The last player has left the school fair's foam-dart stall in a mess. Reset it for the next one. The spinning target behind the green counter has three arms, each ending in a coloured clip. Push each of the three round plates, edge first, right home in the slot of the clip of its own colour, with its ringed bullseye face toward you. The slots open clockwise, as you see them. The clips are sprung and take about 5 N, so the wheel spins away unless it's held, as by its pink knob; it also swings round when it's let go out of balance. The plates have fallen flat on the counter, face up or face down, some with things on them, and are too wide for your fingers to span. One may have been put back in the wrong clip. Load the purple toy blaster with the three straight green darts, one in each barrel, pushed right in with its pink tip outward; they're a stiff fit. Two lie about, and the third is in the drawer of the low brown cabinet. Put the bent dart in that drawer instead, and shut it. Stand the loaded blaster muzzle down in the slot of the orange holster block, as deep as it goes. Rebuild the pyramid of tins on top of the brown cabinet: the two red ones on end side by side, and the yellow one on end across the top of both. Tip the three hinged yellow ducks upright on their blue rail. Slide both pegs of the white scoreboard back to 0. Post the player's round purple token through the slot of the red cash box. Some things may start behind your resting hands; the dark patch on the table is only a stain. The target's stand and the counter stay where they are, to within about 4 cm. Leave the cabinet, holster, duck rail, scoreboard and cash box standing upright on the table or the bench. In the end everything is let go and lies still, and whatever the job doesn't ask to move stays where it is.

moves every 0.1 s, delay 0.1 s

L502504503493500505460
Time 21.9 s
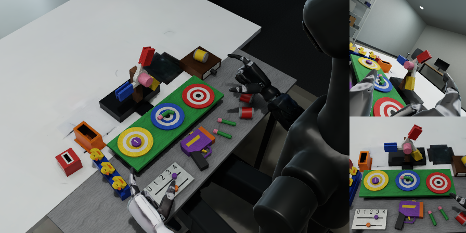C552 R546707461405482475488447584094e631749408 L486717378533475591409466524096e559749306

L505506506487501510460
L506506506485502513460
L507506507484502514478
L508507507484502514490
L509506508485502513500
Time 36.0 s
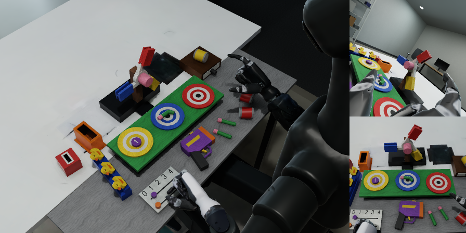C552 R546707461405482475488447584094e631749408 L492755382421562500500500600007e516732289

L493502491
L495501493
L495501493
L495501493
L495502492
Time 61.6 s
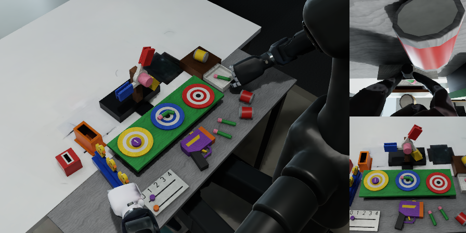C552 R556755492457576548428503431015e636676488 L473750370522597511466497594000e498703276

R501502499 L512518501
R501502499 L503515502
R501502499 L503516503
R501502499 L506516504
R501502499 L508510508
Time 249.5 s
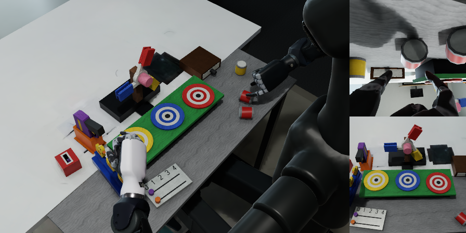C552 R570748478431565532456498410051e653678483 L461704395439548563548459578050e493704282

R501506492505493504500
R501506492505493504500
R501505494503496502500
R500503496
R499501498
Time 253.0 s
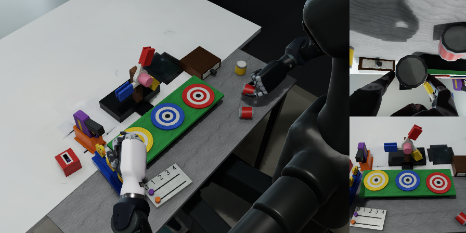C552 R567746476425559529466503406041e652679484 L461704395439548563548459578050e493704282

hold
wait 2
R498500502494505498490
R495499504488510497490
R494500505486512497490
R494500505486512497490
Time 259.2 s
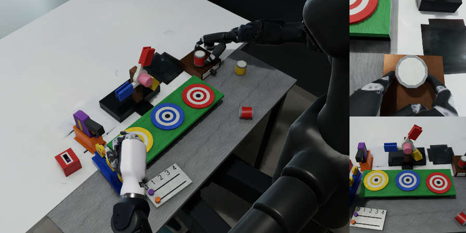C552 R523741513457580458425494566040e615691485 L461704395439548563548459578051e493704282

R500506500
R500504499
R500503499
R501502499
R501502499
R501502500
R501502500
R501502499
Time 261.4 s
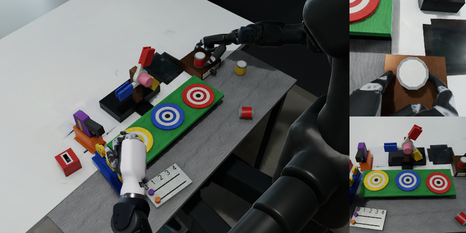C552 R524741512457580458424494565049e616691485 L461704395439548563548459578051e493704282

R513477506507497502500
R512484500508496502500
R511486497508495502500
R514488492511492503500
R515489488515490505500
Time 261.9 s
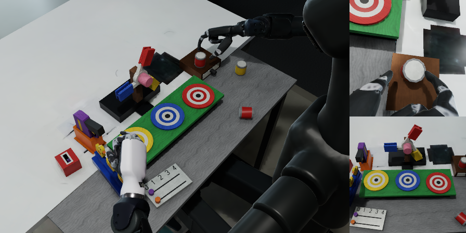C552 R528732511457583464420484558049e624685487 L461704395439548563548459578051e493704282

R517492485516488505500
R519495485515488504500
R519497486515489504505
R519497486515489505505
R519499484515489505500
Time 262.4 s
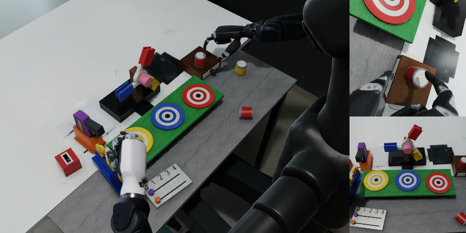C552 R534728502455587479413462532051e633683487 L461704395439548563548459578051e493704282

R518501485515489504500e521502497
R518502484515489504500e519503496
R518504483514489504500
R518505483514489504500
R517505484515489504500
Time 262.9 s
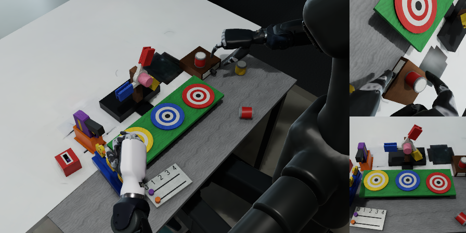C552 R541728494449586494414449501051e641683486 L461704395439548563548459578051e493704282

R517505484515489504500
R516506483514489504500
R516506483514489504500
R516507483515489504500
R516507484515489505500e507494499
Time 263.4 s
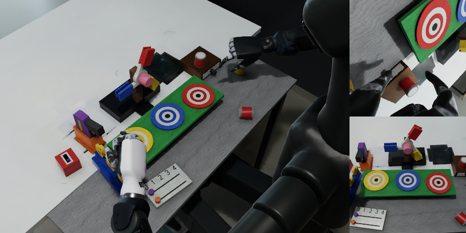C552 R547731485442581506422447468051e645683485 L461704395439548563548459578051e493704282

R515507485515489505500e505493500
R512503486516489505500
R509498487516489507500
R512504485516489505500
R513507485516489505500
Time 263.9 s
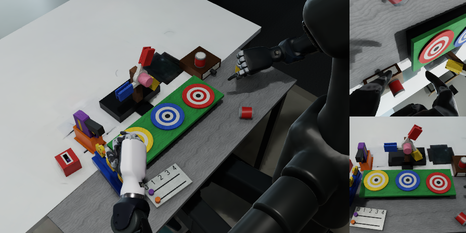C552 R554734477434574514435452441051e648681484 L461704395439548563548459578051e493704282

R514510484515489505500
R514511484515489505500
R515513483515489504500
R514513483514489505500
R513514483514489505500
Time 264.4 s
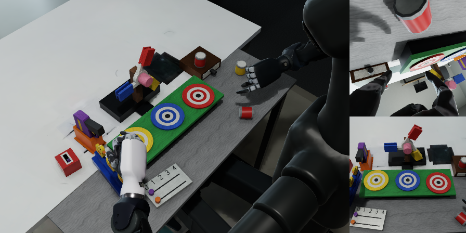C552 R560740469423561519456470415051e650683483 L461704395439548563548459578051e493704282

R514516483515489505500
R513515483513489504500
R510513485511491503500
R507510487509493503500e508513494
R504506492504496502500e509513493
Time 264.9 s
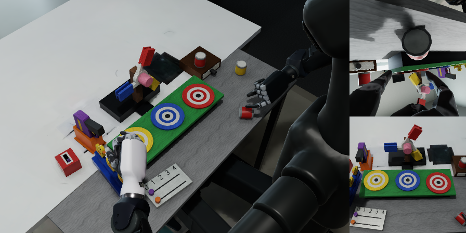C552 R566746463415550517475491404051e652685482 L461704395439548563548459578051e493704282

R508511492502498500500
R510514490503497499500
R506509493504497501500
R503506494504497502500
R503506495504497501500e506510494
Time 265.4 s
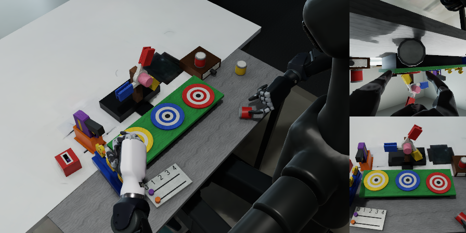C552 R568749461413546516481498402051e654688481 L461704395439548563548459578051e493704282

R504506494504497501500e507511494
R507509492502498500500
R507509492
R502503497
hold
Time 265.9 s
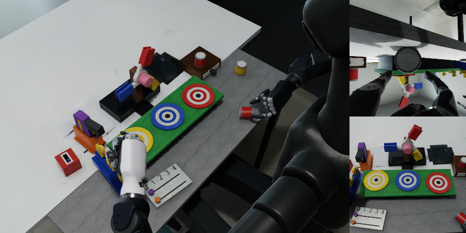C552 R569752459412544515485503401051e656691479 L461704395439548563548459578051e493704282

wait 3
R496505501
R492510502500498500500
R490511502
R489509502
R490507501e494514497
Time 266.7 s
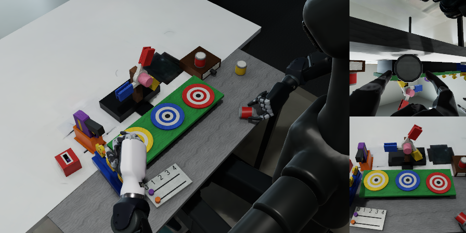C552 R567755459412545514486503401051e654694479 L461704395439548563548459578051e493704282

R492507501e495514496
R497507498499500500469
R502507496498499498469
R501503498499500499485
R501503500499500499490
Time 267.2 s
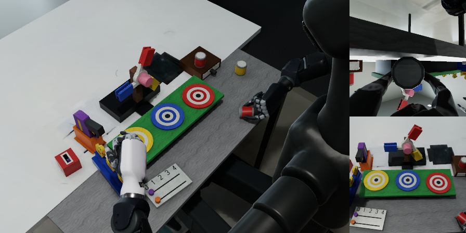C552 R564756460410542513487503401039e652698478 L461704395439548563548459578051e493704282

R501503500499500499490
R501503500500500499490
R501494500
R501486499
R501473500
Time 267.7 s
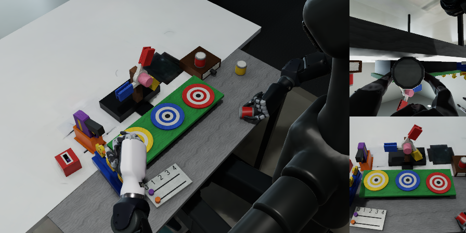C552 R565756459411543512488502401039e652697478 L461704395439548563548459578051e493704282

R499462504
R498469507
R499483507
R499494506
R499496504
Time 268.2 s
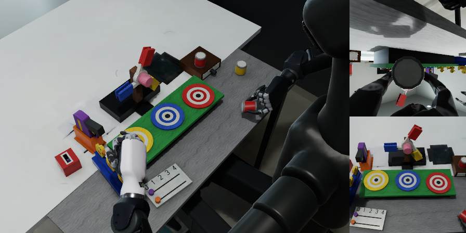C552 R565747458411544512488502401039e654691480 L461704395439548563548459578051e493704282

R499495503
R499495503
R499497502
R499498501
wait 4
R502497512494506497490
R503494525488511495490
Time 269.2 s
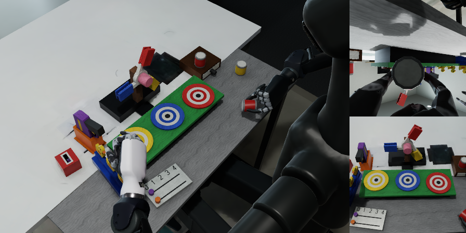C552 R565746459411544513486501401039e655690480 L461704395439548563548459578051e493704282

R505494535487514494490
R505495536488514494490
R505495534488514494490
R504495533488513494490
R503494532488513494490
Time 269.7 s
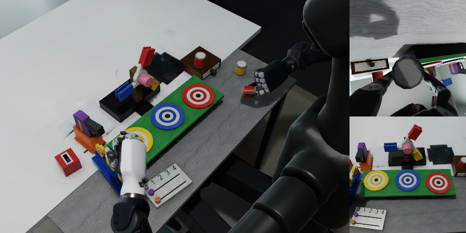C552 R566742473420557520463480409039e656687480 L461704395439548563548459578051e493704282

R502494532487514494490
R500494530487514494490
R499495530488514494490
R497495528488513494490
R496495526488513494490
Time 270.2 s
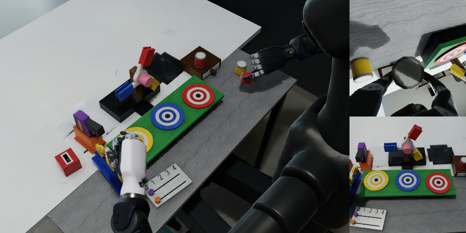C552 R566739485432570522440464428039e656685481 L461704395439548563548459578051e493704282

R494495525488514494490e491488506
R493495524487514494490e489486507
R490491526489513495490
R487486527490513497490
R489492523488513495490
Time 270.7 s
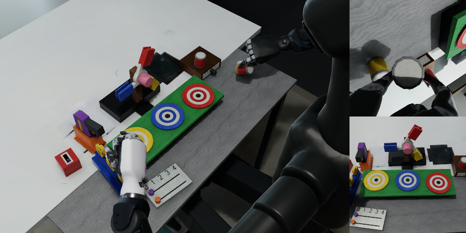C552 R564737496445582518421457455039e653681483 L461704395439548563548459578051e493704282

R490496520487513494490e486490506
R488496518488512495490e484489507
R484491520489512496490
R480487521489513497490
R483493517488512495490
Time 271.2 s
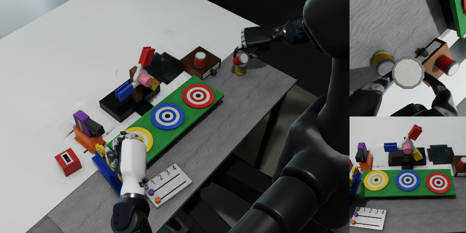C552 R560735506458590510410459487039e648678485 L461704395439548563548459578051e493704282

R484497515487512495490
R483497515487512495490
R482498514487512495490
R481497513488513495490
R480498512488513495490
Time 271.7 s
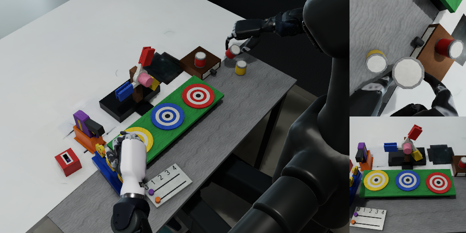C552 R553733514467594495407469518039e641677487 L461704395439548563548459578051e493704282

R478499510487512495490
R476500509487512495490
R474499507487512495490
R472499505487512496490
R471499504487512496490
